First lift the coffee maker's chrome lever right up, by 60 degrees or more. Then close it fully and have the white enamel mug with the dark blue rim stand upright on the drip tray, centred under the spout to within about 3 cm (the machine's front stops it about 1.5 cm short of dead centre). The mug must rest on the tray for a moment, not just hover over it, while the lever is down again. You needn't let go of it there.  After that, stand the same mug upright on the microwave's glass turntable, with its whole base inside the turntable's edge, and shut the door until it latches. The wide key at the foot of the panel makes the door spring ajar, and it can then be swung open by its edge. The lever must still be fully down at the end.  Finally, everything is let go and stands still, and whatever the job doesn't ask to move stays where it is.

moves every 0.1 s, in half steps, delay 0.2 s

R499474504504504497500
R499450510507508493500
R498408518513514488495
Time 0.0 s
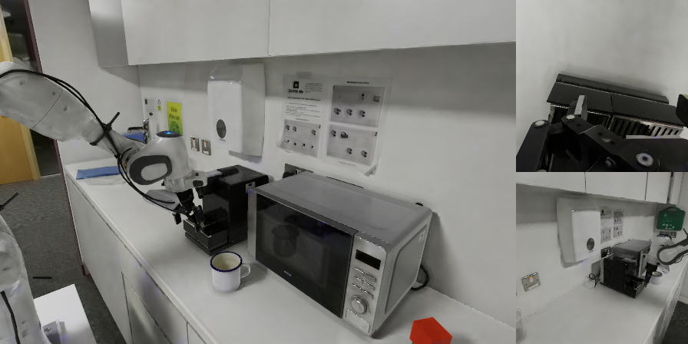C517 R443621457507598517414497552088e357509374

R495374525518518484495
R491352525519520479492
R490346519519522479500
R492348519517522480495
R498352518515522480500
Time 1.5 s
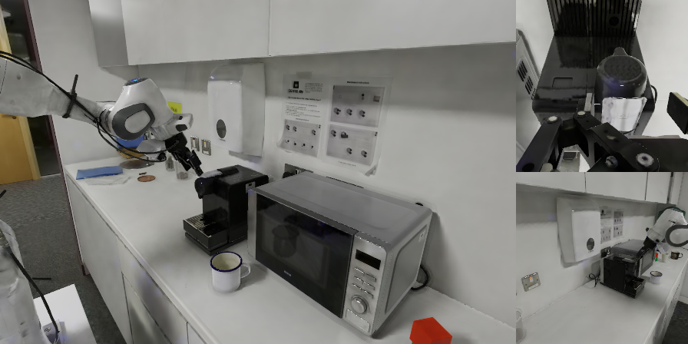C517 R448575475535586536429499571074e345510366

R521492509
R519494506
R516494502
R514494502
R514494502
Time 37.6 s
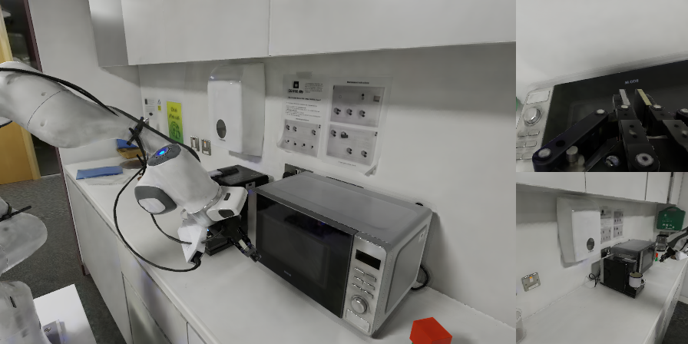C517 R505604394554581522459502591010e365510379

R595518459505518495500
R597524459505518495500
R601528458505518495500
R609530453505520495490
R596528461505516495496
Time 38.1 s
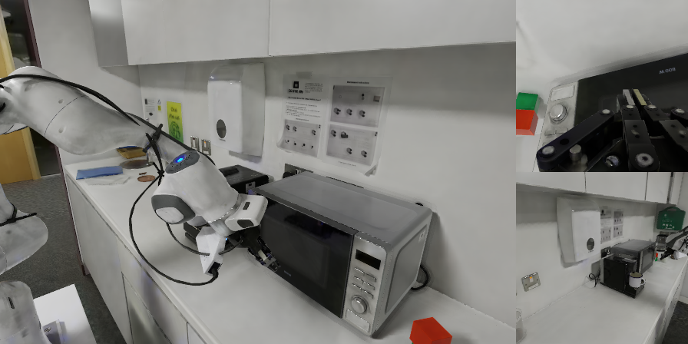C517 R517605387557580518466502594004e376512376

R600534461505516493497
R602540462505516493500
R610544459505516491500
R595540467505514493500
R597546469505514491500
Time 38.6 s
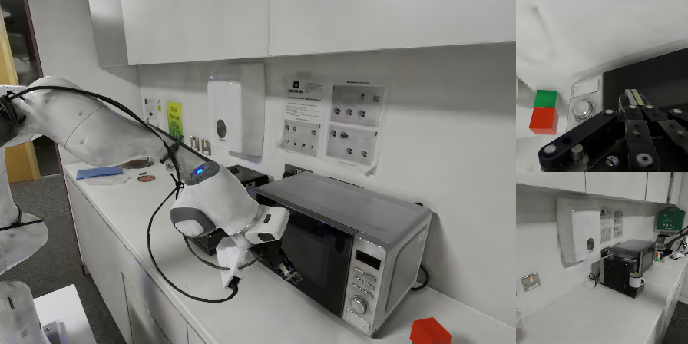C517 R530609379560579515473502596000e388516373

R597548471505514491500
R595550473505512489500
R590550476505512491500
R574542482505510491500e570548497
R566538483505510493500
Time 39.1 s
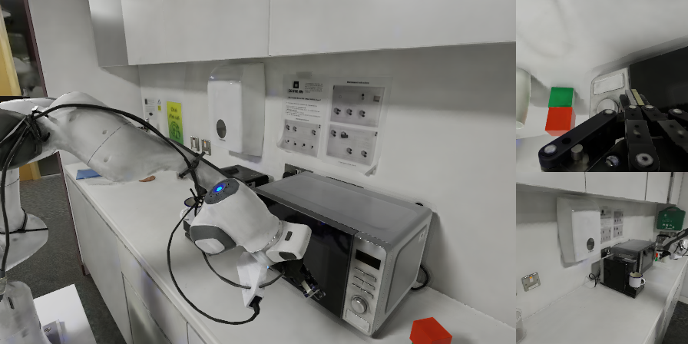C517 R542614374563576512478502598000e398522371

R559532488505508493500
R553530491503508494500
R549530491503506494500
R545530492503506494500
R543532492503506494500
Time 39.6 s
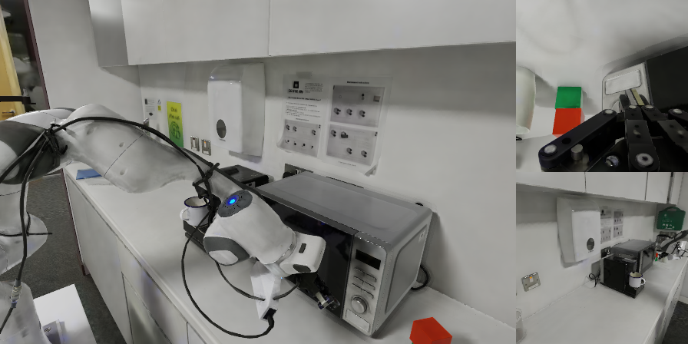C517 R549617371565575511481502598000e405526370

R541532491503506494500
R541532491503508494500
R535528491503506494500
R529526494503506496500
R526524497503506496500
